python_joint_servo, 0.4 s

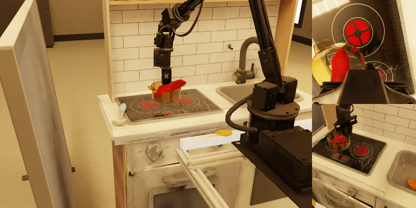R joints 18 26 7 5 59 -58, 334 114 138, -6 3 -100, 95 -30 -6, 4. Camera -479 381 442, 88 -26 -40, -28 -96 1
arm.servo_j([0.311, 0.446, 0.119, 0.086, 1.028, -1.013])
arm.gripper.move(0.004)

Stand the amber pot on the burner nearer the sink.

arm.servo_j([0.111, 0.580, -0.022, 0.076, 1.051, -1.181])
arm.gripper.move(0.000)
